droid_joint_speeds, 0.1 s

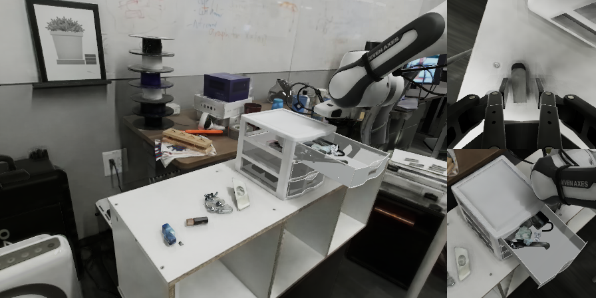R joints -22 44 1 -90 -2 134 -136, 656 -248 16, 0 0 -100, 90 44 1, 36. Camera 272 515 393, 70 -59 -40, -61 -79 7

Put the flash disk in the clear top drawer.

[0.00, 0.01, 0.00, 0.01, 0.00, 0.00, 0.00, 0.59]
